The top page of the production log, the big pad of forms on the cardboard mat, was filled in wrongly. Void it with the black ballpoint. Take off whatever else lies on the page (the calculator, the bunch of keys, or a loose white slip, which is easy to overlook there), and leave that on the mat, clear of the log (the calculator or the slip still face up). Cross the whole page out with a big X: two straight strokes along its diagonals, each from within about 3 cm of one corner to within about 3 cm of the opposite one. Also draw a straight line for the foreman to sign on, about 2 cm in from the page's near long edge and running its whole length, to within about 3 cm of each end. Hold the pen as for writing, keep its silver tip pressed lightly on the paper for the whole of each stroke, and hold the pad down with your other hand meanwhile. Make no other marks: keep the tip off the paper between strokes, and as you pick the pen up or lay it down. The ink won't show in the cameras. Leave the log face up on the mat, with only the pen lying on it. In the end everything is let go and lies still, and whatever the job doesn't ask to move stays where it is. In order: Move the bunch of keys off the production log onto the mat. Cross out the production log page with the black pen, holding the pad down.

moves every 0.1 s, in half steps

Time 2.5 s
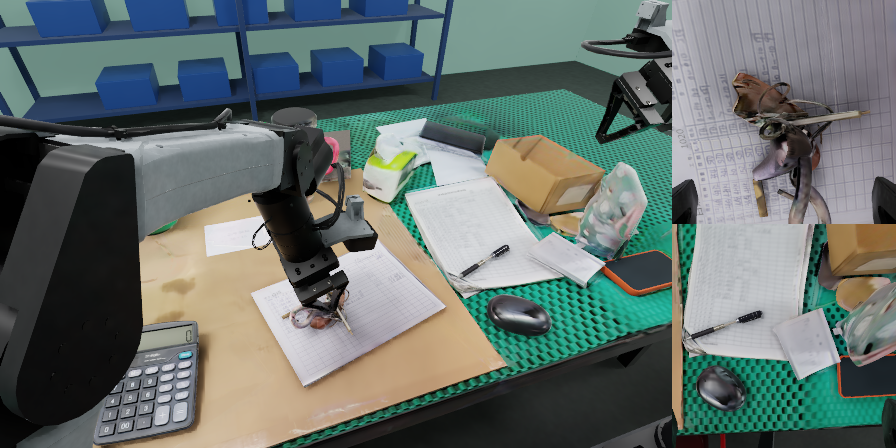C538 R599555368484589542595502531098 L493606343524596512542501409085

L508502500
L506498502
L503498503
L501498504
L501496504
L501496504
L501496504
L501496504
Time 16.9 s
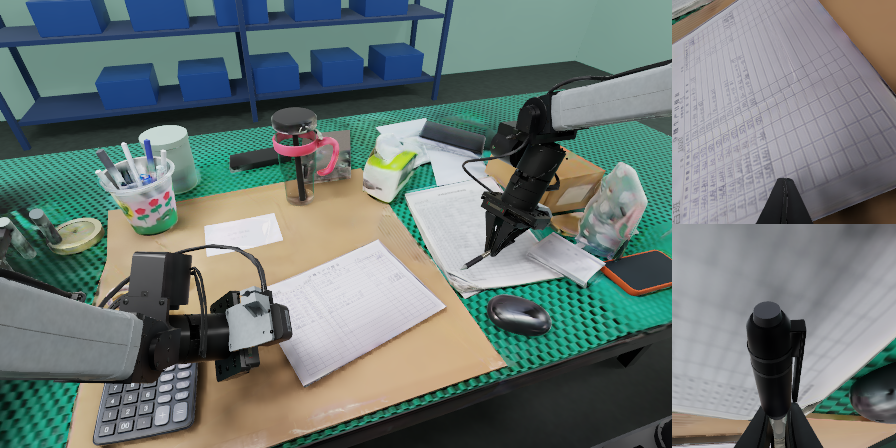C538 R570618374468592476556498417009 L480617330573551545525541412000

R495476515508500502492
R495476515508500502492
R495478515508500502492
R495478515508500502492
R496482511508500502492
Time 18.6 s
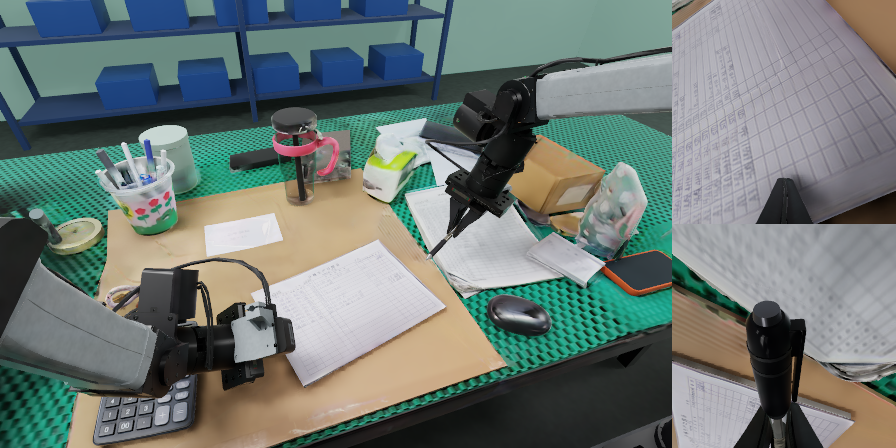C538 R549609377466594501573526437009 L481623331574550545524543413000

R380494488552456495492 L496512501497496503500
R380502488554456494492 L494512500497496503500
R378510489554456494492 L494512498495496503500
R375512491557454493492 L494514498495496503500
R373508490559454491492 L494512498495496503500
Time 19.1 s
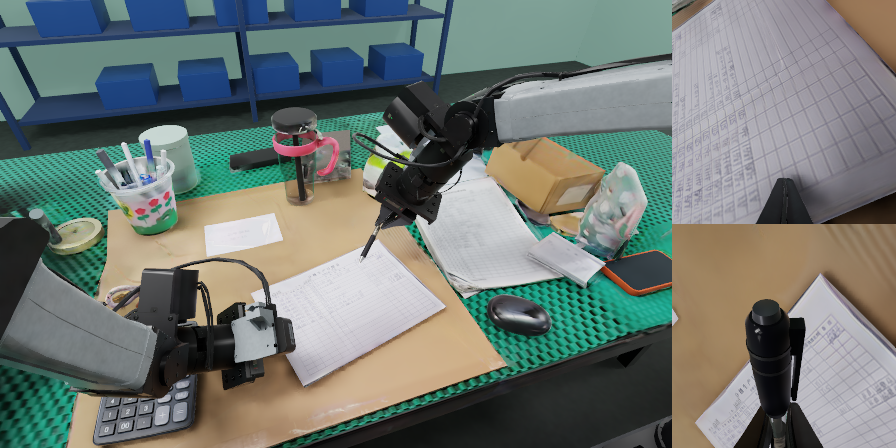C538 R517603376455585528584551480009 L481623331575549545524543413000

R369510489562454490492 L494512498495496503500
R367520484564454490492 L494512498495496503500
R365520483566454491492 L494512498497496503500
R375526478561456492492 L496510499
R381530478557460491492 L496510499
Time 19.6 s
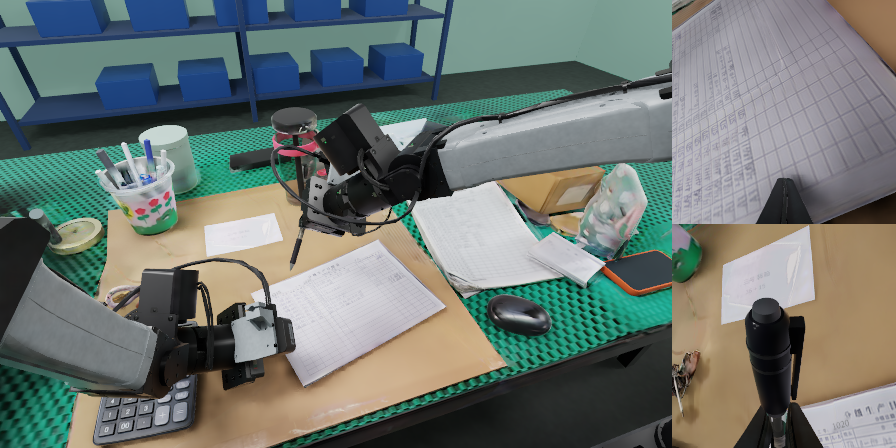C538 R485598370437565543578555531009 L481623331575549545524543413000

R411546483545470489492 L496510499
R433558486535476490492 L496510499
R470576495519488487492 L496510499
R495590503507496485492 L496510499
R502574507501500490492 L496510499
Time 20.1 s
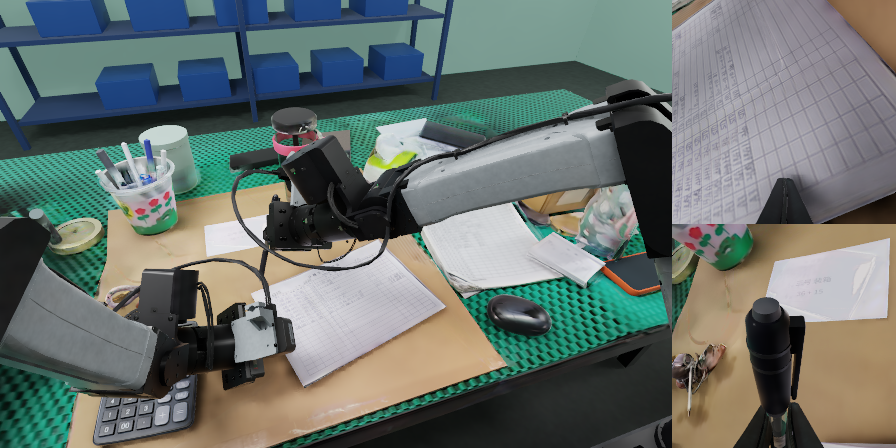C538 R473601367431556545572549549009 L481623331575549545524543413000

R501558504500500494492 L496510499
R501542504499500496492 L496510499
R501534503499500497492 L496510499
R501536503 L496510499
R504540501497500495492 L496510499
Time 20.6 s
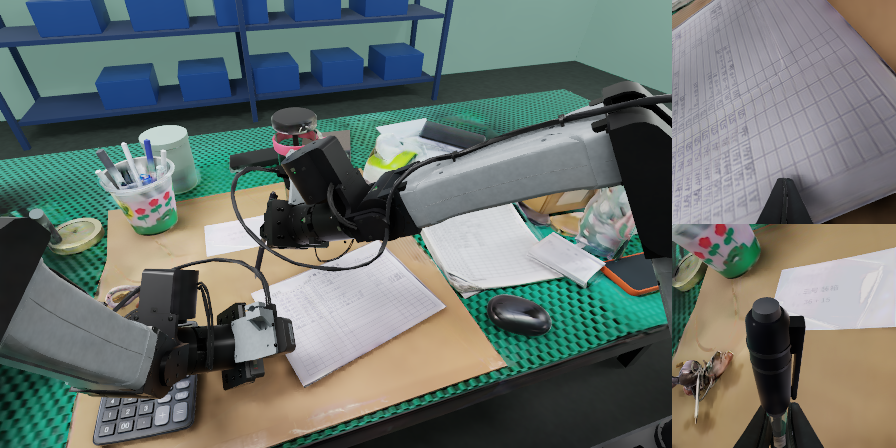C538 R472600368429553546570551550009 L481623331575549545524543413000

R504542501498500493492 L496508499
R504542501498500493492 L496510499
R504542501498500493492 L496508499
R504542501498500493492 L496510499
R506542502498500493492 L496510499
R506542500498500493492 L496510499
R506532500498500493492 L496510499
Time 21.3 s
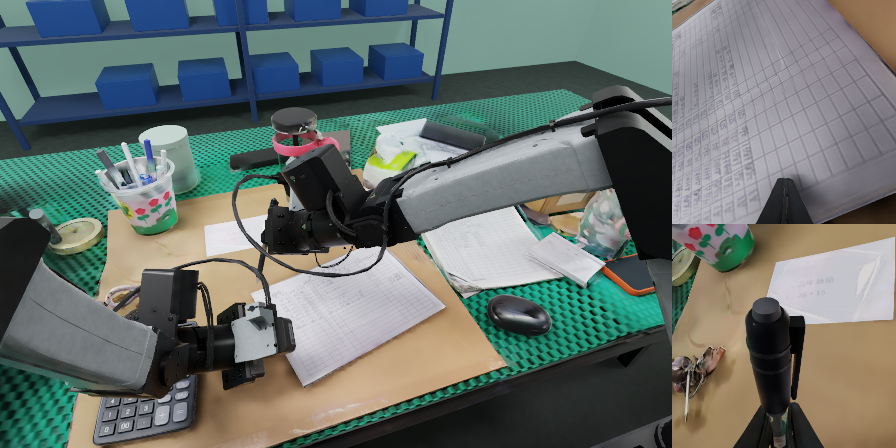C538 R472604368430555546571550549009 L481623331575549545524543413000

R504516501 L496510499
L496510499
L496508499
L496510499
R500506500 L496510499
R501516498 L496510499
R508516502 L496510499
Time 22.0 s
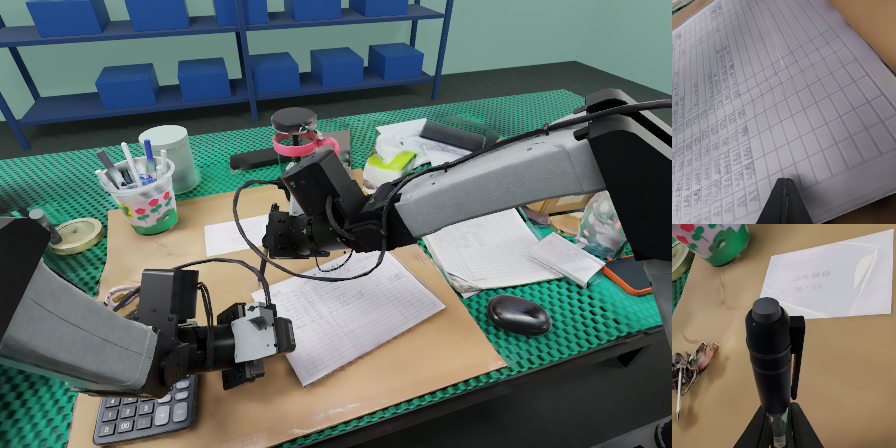C538 R472606368430555546571549550009 L481623331575549545524543413000

R513514504 L496510499
R525522506500500494492 L496510499
R536528507499500491492 L496510499
R550516507500498494492 L496510499
R572514505500498494492 L496508499
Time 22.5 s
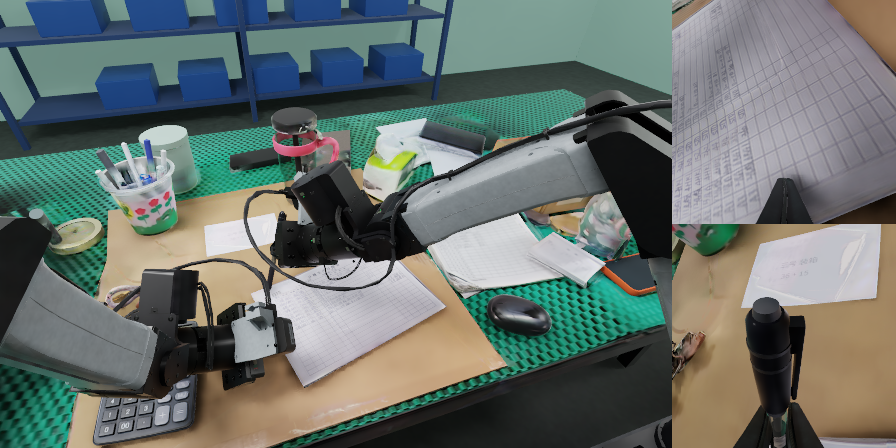C538 R477609367430556545572549550009 L481623331575549545524543413000

R589514503500498492492 L496508499
R597514499499498491492 L496508499
R599512497499498491492 L496508499
R600510495500498494492 L496508499
R600512495500498494492 L496508499
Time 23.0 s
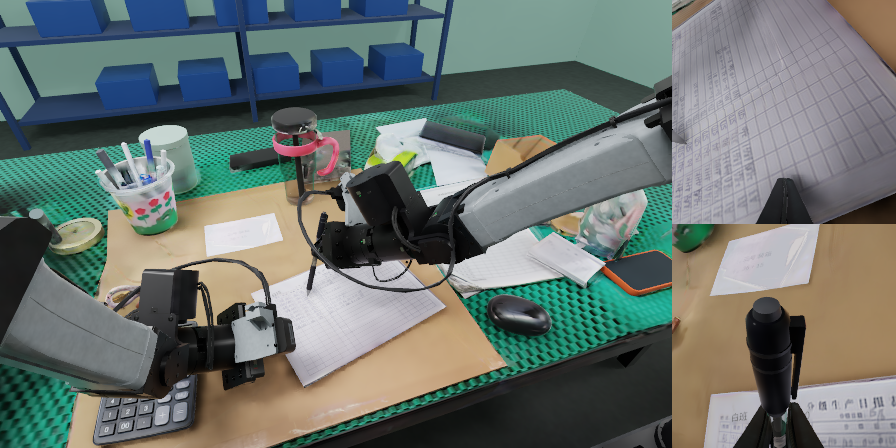C538 R494609367431556546572548550009 L481623331575549545524543413000

R598512495500498494492 L496508499
R597510492500496494492 L496508499
R597510492500496494492 L497508497
R597510492500496494492 L496508499
R595510492501496496492 L496508499
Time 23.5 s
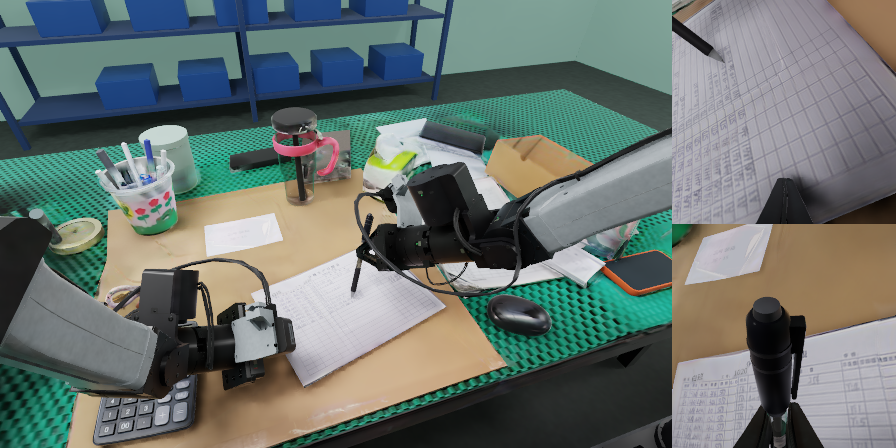C538 R513609366431556546572548549009 L481623331575549545524543413000

R593510489501496496492 L496508499
R594510487499494496492 L496508499
R594510487500494494492 L497508497
R595512485500494494492 L496508499
R591512484500494494492 L496508499
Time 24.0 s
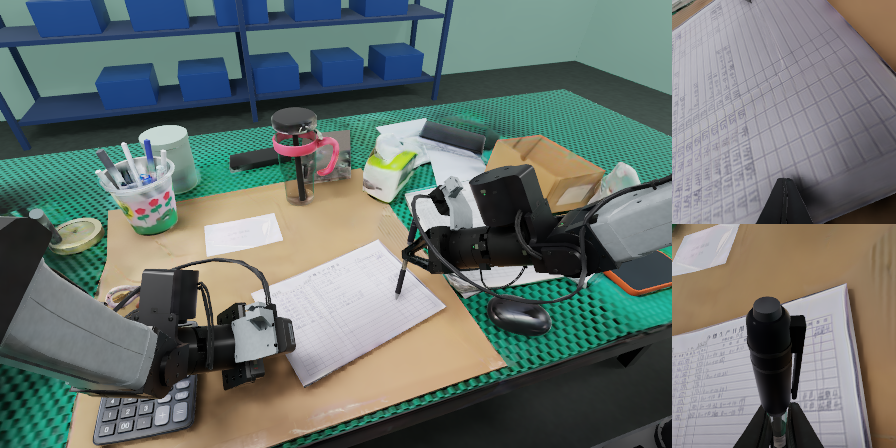C538 R532609365432556546573548550009 L481623331575549545524543413000

R591512484499494496492 L496508499
R581510488499496496492 L496508499
R575510488 L496508499
R554510488499498496492 L496508499
R541510490 L496508499
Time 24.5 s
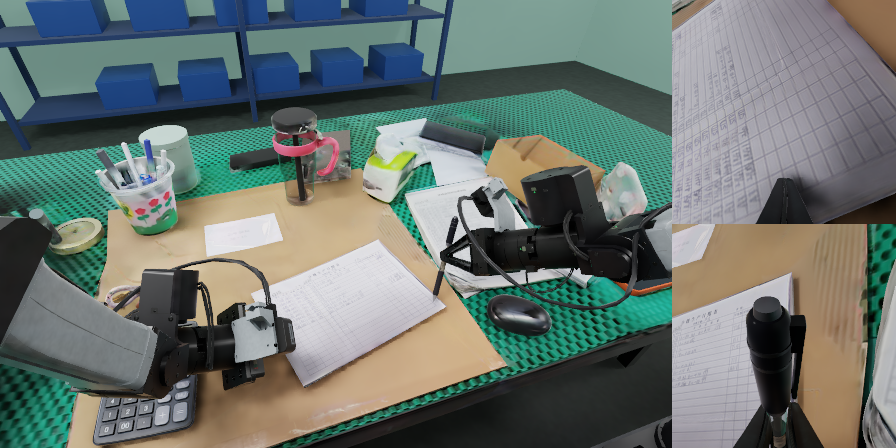C538 R546609364432556547573547549009 L481623331575549545524543413000

R517490499501498503492 L496508499
R501468511506498508492 L496508499
R493444508507498511492 L496508499
R489420509508496513492 L496508499
R478418523507496513492 L496508499
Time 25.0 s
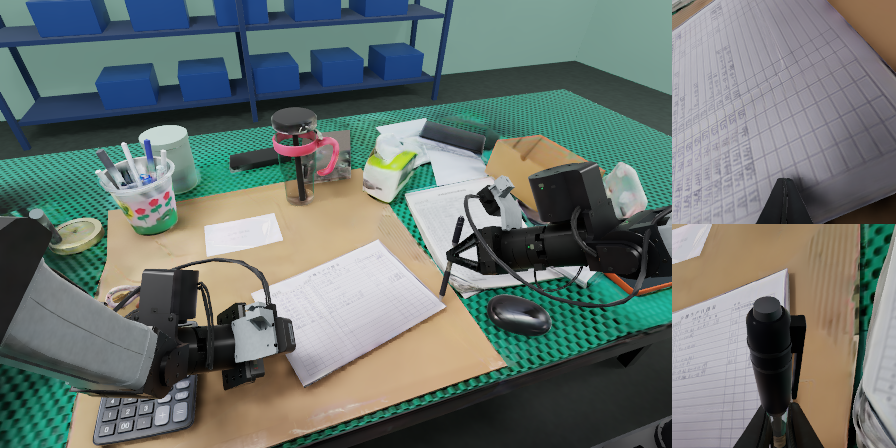C538 R547606364432557546573548549009 L481623331575549545524543413000

R469422539505496510492 L497508497
R453434569502498507492 L497508497
R441444595502498507492 L496508499
R430448618504498508492 L496508499
R425454626504498508492 L496508499
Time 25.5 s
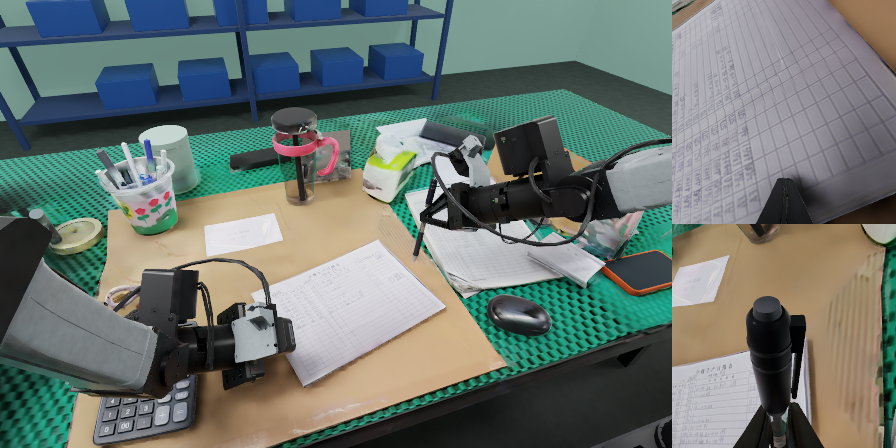C538 R536599381431556546573549549009 L481623331575549545524543413000

R427462620505498506492 L496508499
R434470611505498506492 L496508499
R448474593506498508492 L496508499
R460476575506498508492 L497508497
R479500540503498505492 L496508499
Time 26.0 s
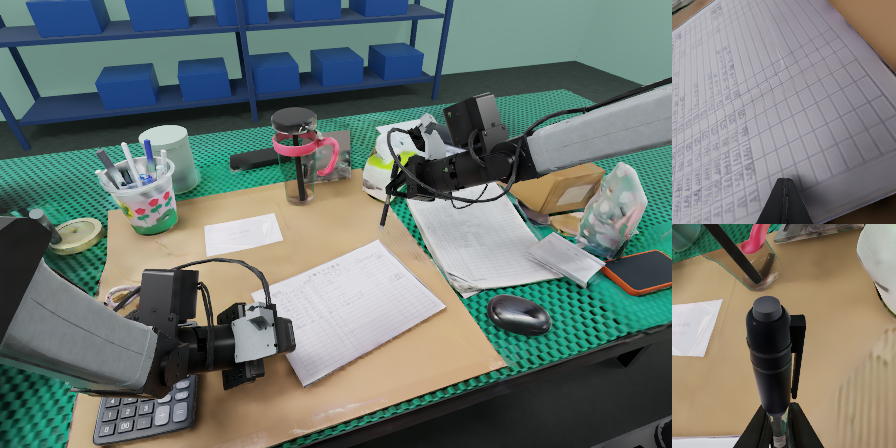C538 R525600399431556546573549549009 L481623331575549545524543413000

R494522513499498504492 L497510497
R497522503 L496508499
R497522497499498502492 L496508499
R495518494 L496508499
R492512493 L496508499
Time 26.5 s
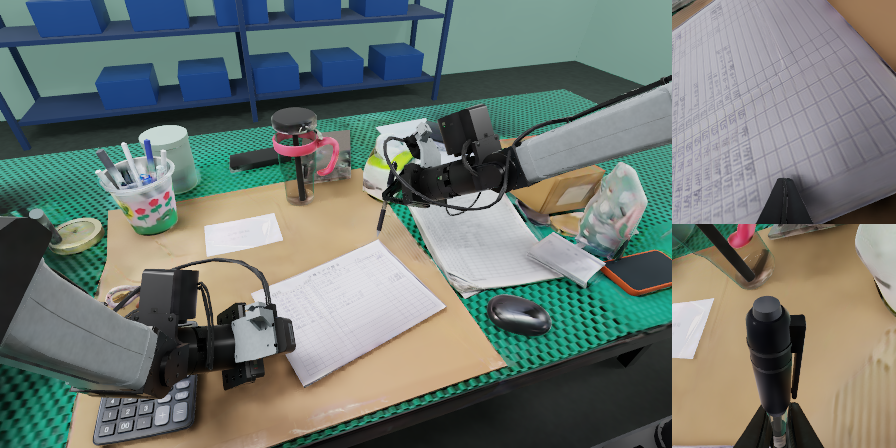C538 R524604400431556546572549549009 L481623331575549545524543413000

R493506496 L497508497
R497502497 L496508499
L496508499
L496508499
L496508499
L497508497
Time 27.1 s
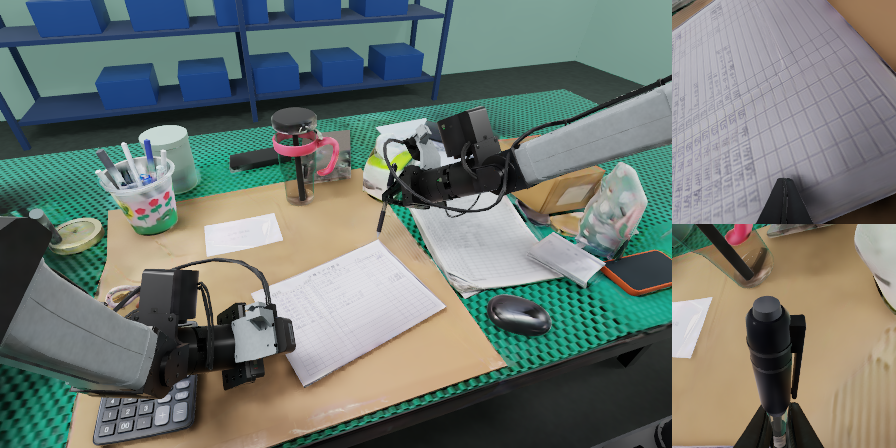C538 R524605400431556546572549549009 L481623331575549545524543413000

L496508499
L496508499
L496508499
L497508497
L497508497
L496508499
L496508499
R494510492 L496508499
R492520485 L496508499
R491532481495500496492 L496508499
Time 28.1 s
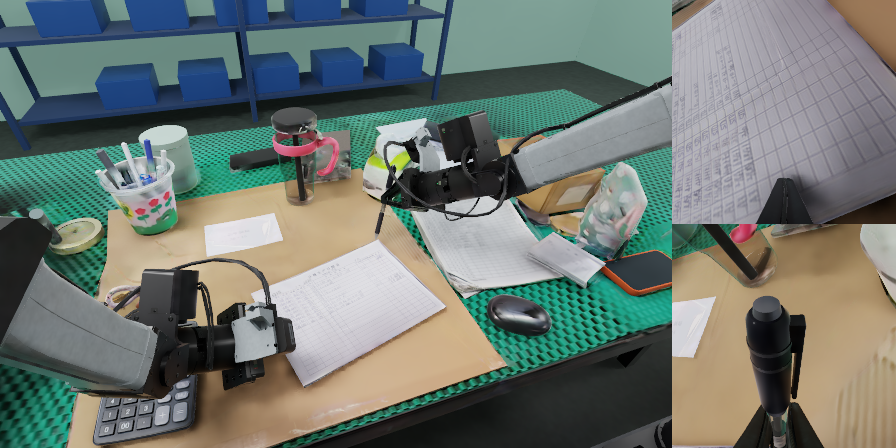C538 R523606399430555546571549550009 L481623331575549545524543413000

R495542482494502494492 L497508497
R498528480495504494492 L496508499
R501516477497504495492 L496508499
R496506465499506496492 L496508499
R495508450498506493492 L496508499
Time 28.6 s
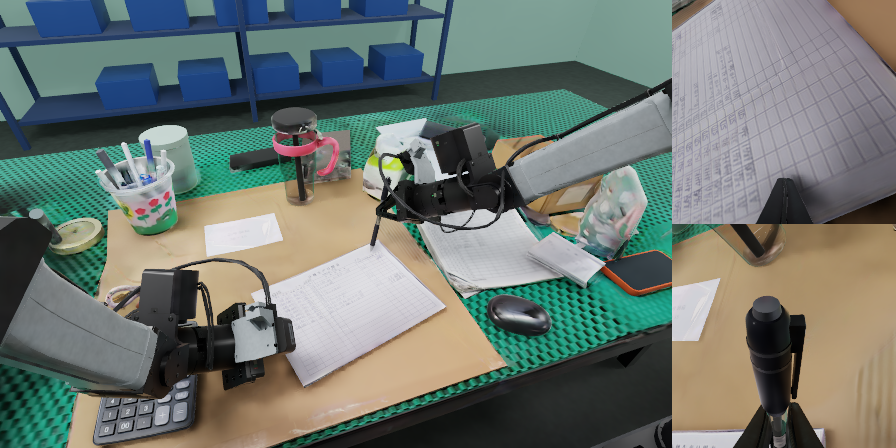C538 R520609393430556544571550549009 L481623331575549545524543413000

R487508433498506493492 L496508499
R485506426500508494492 L497508497
R486506424500508494492 L496508499
R488506425499510496492 L496508499
R488506429501510496492 L496508499
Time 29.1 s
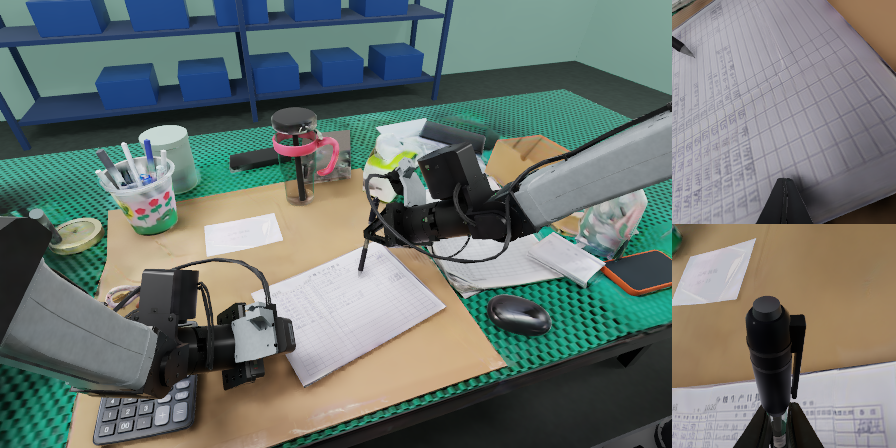C538 R514609377429556543570551550009 L481623331575549545524543413000

R488506429501510496492 L496508499
R487506429502510494492 L497508497
R488506429502510494492 L497508497
R488506429500510494492 L496508499
R492508431500510494492 L497508497
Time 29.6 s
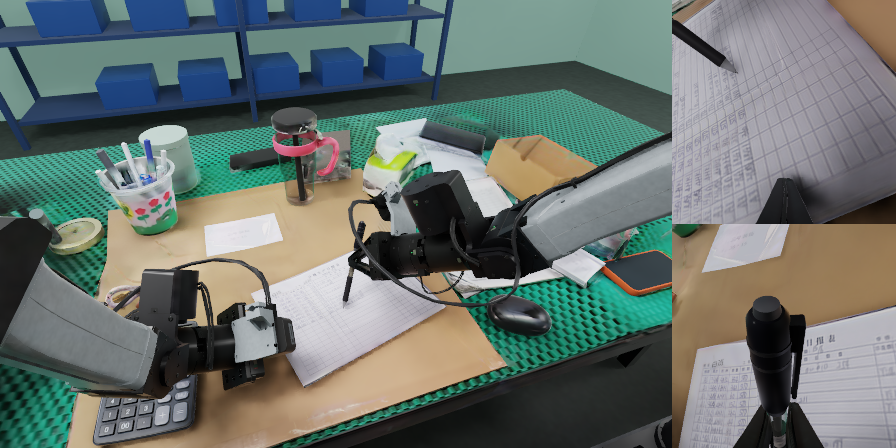C538 R507609359429556542570551551009 L481623331575549545524543413000

R492508431500510494492 L497508497
R492506432502512494492 L496508499
R483506434502510494492 L496508499
R475506438501510496492 L496508499
R476508436502510494492 L496508499
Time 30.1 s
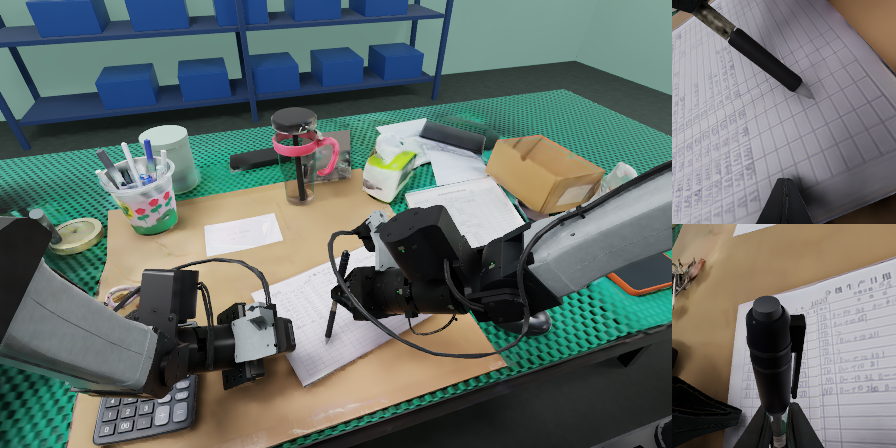C538 R500609342429556542570551551009 L481623331575549545524543413000

R475510433502508494492 L496508499
R475510440502508494492 L496508499
R480510450502508494492 L496508499
R487510469504506493492 L496508499
R493510481504506493492 L496508499
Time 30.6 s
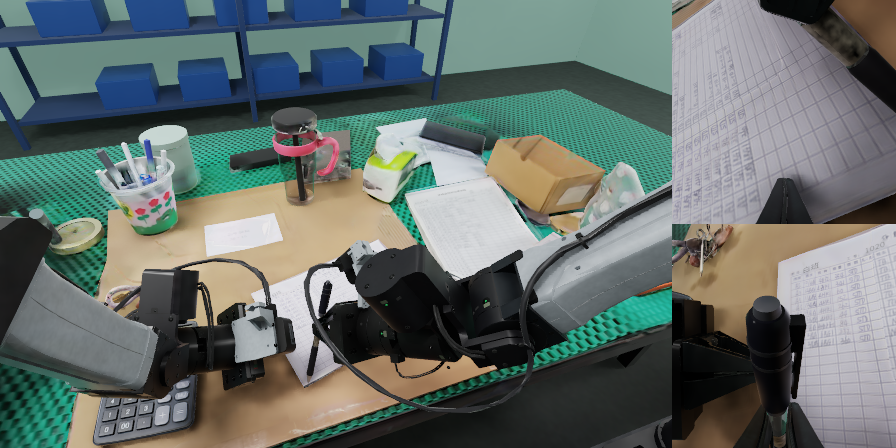C538 R495610328429557540570550551009 L481623331575549545524543413000

R496486501506508500492 L496508499
R491454514507510511492 L496508499
R490426524508512515492 L496508499
R487402529509512518492 L496508499
R483386535507510517492 L497508497
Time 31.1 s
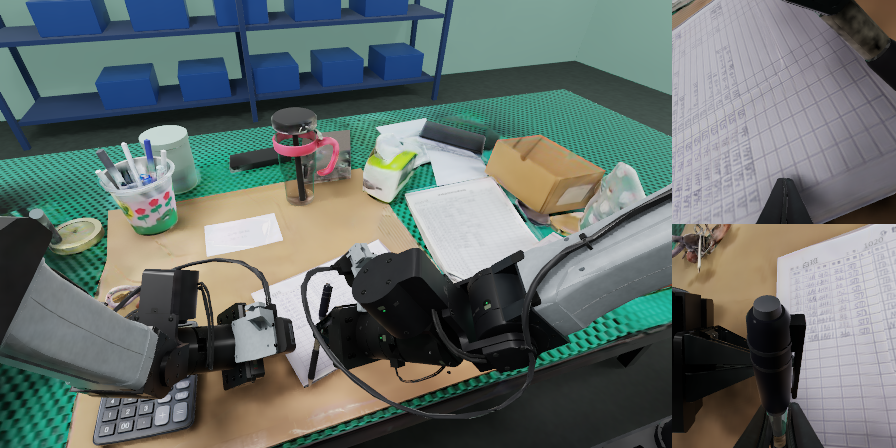C538 R495608328429557542570550551009 L481623331575549545524543413000

R479384535508508515492 L497508497
R491444531506508506492 L496508499
R504506526505508497492 L497508497
R507524523505506497492 L496508499
R510530522506506495492 L494508498
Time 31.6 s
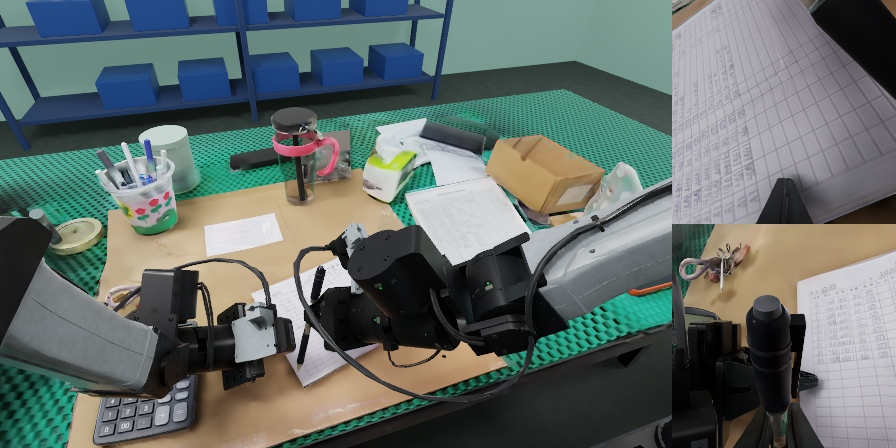C538 R493603329428555542569552550009 L481623331575549545524543413000

R510524522504506495492 L496508499
R508514521506506495492 L497508497
R506506521505506497492 L497508497
R508504521505506497492 L497508497
R508504521505506497492 L497508497
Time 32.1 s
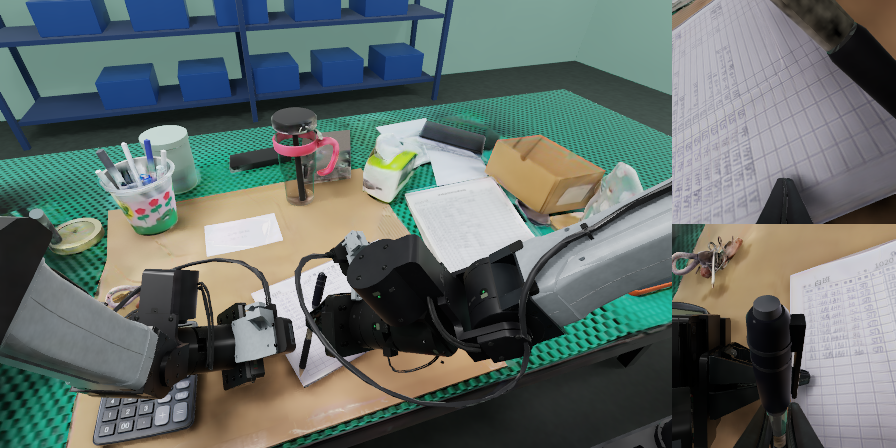C538 R493605329428555542570551550009 L481623331575549545524543413000

R509502519505506497492 L496508499
R509502519505506497492 L496508499
R507502517505504497492 L496508499
R504502514505504497492 L496508499
R503500509 L496508499
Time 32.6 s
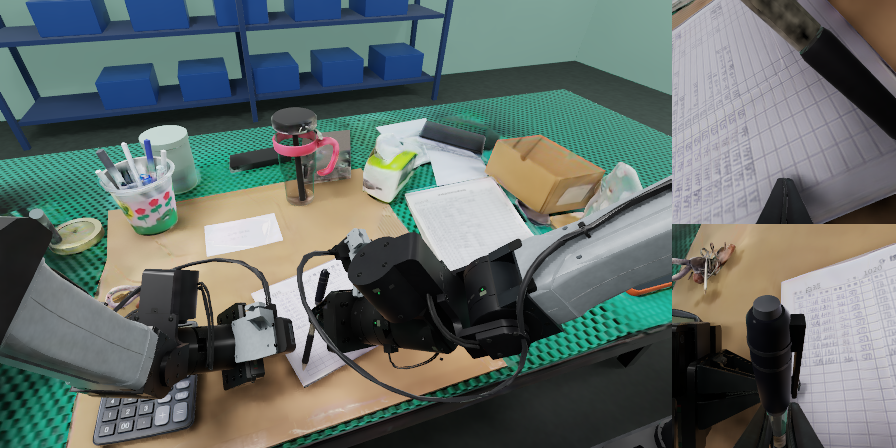C538 R494606331430556545571550550009 L481623331575549545524543413000

R501498504 L496508499
L497508497
L496508499
L496508499
L496508499
R501508509499498497492 L496508499
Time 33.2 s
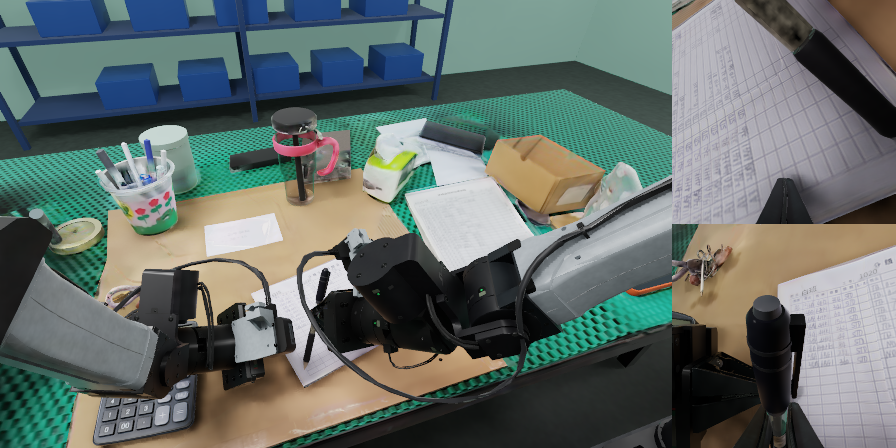C538 R494606332430555546572549550009 L481623331575549545524543413000

R503518518 L496508499
R506528514500496494492 L496508499
R510536501499494491492 L496508499
R518530495499492489492 L496508499
R523518499500492492492 L496508499
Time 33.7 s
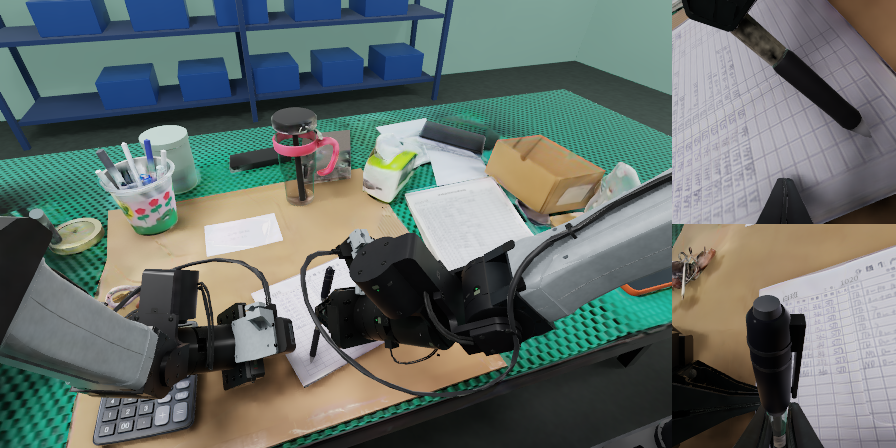C538 R496609335432556547573546550009 L481623331575549545524543413000

R537516507500492492492 L497508497
R552516514500492492492 L497508497
R564516522499492491492 L496508499
R570516524498490493492 L496508499
R572516524498490493492 L496508499
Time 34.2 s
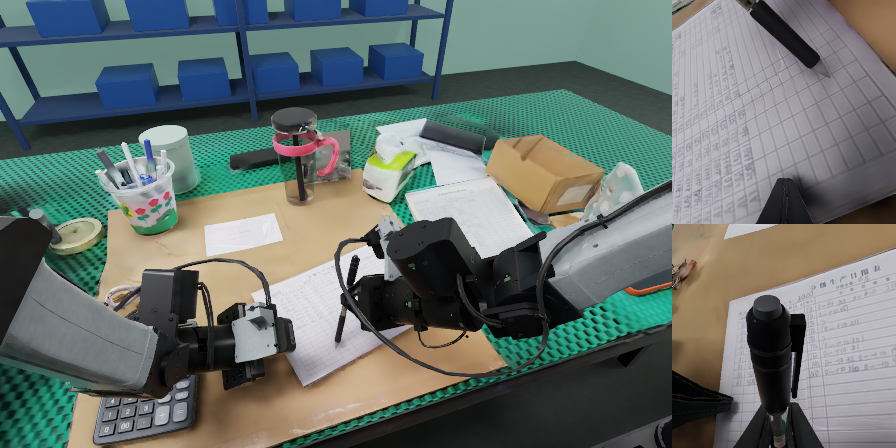C538 R506608342432556548573546550009 L481623331575549545524543413000

R570516524498490493492 L496508499
R569516521498488493492 L496508499
R569516521498488493492 L494508498
R567514519498488493492 L494508498
R567514519498488493492 L496508499
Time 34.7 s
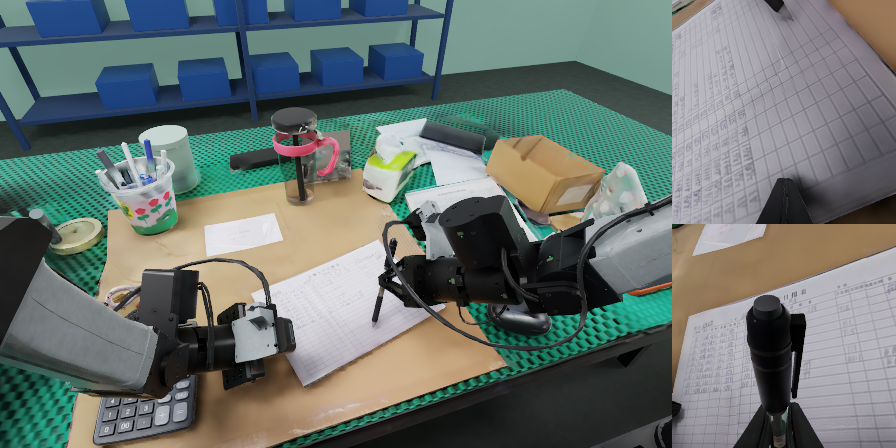C538 R521608351433556549574546549009 L481623331575549545524543413000

R568518517498488493492 L496508499
R567520514496486492492 L496508499
R565518514495486494492 L497508497
R565518514495486494492 L497508497
R565518514497486495492 L495508496
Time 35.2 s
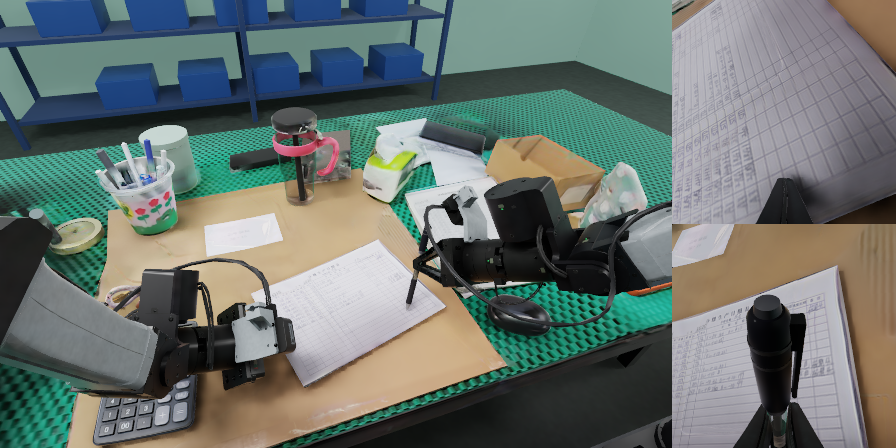C538 R535609360433556549574545549009 L481623331575549545524543413000

R563516513497488495492 L494508498
R557516511497490495492 L496508499
R551516510495490494492 L496508499
R538516499495492496492 L496508499
R525516493495492496492 L496508499
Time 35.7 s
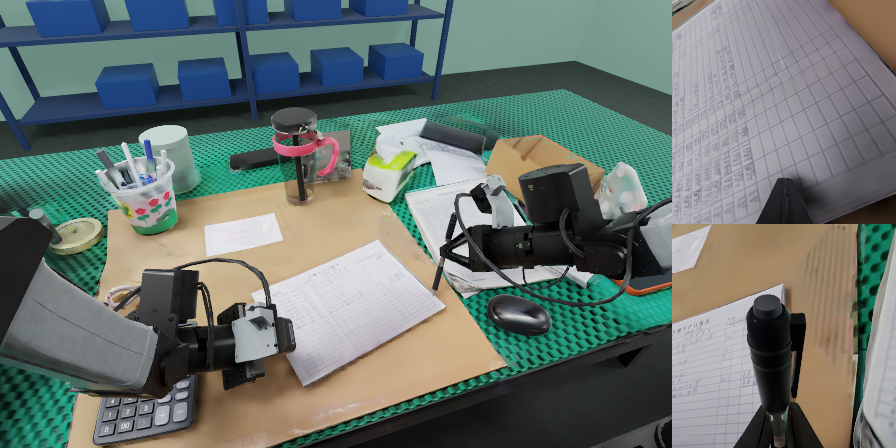C538 R546609367434556550575545548009 L481623331575549545524543413000

R504496493497490501492 L495508496
R490474499502490507492 L494508498
R480448498503492511492 L496508499
R473424498503496516492 L496508499
R465420504494502513492 L496508499
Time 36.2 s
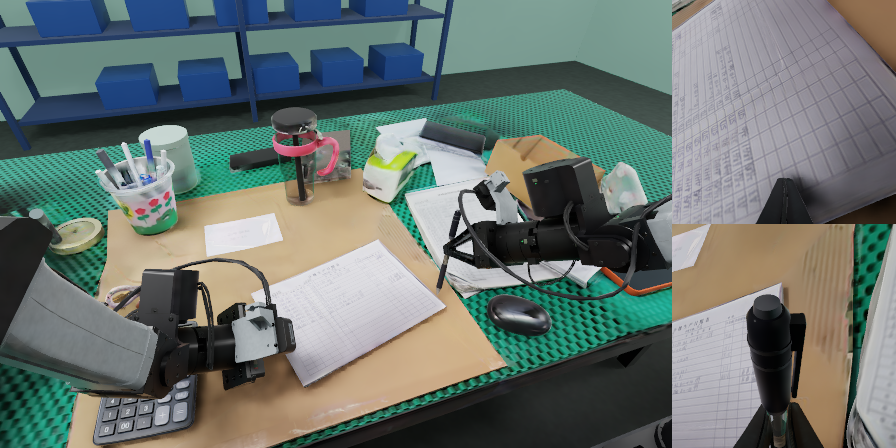C538 R547606367434557548575546548009 L481623331575549545524543413000

R460424508482510509492 L496508499
R444438506464518501492 L496508499
R432448502453526496492 L494508498
R422464501444530493492 L496508499
R423476499440534490492 L496508499
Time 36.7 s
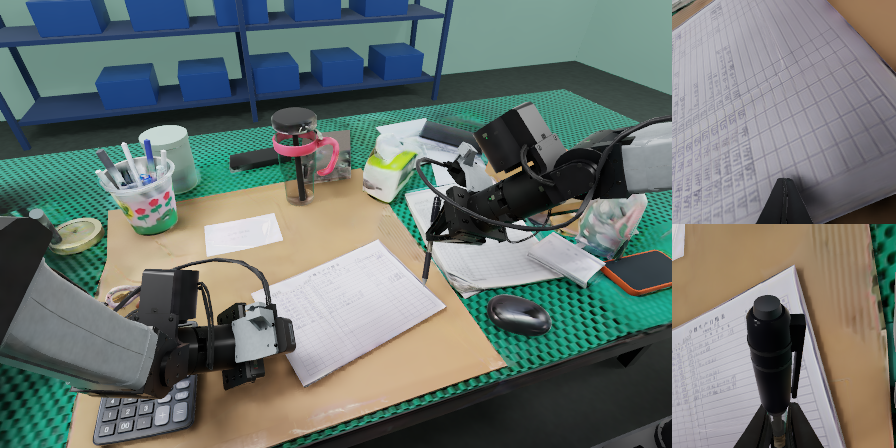C538 R538601366447578534585548524009 L481623331575549545524543413000

R423490491434534490492 L496508499
R420498481434532490492 L496508499
R422506476432532489492 L496508499
R423512472433532487492 L494508498
R427518465435530488492 L496508499
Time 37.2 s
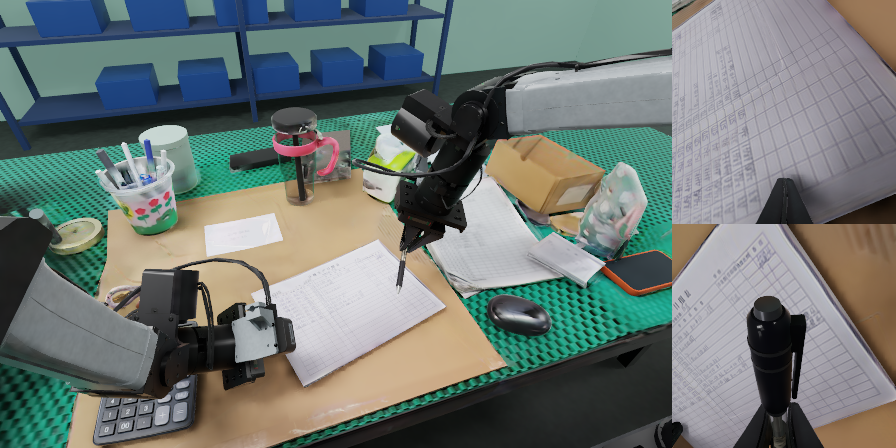C538 R528605362470595502594530486009 L481623331575549545524543413000

R430522462438530489492 L496508499
R438524458444526491492 L496508499
R444524459449524490492 L496508499
R456528461455520490492 L495508496
R463536463461518490492 L497508497
